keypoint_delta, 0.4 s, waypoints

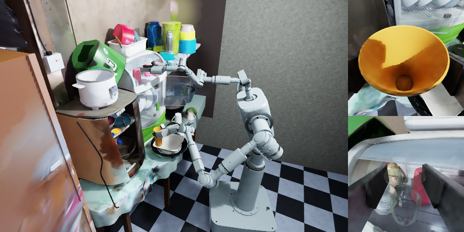R -238 533 1574, -96 8 26, 26 -2 96, 52. L -122 945 1303, -58 53 62, 73 0 68, 76. Base. Camera 1238, 0 52 85, 100 0 0

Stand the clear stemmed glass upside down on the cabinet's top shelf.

R493517500501503503498505495 L500500500497500497503500503 B500500500
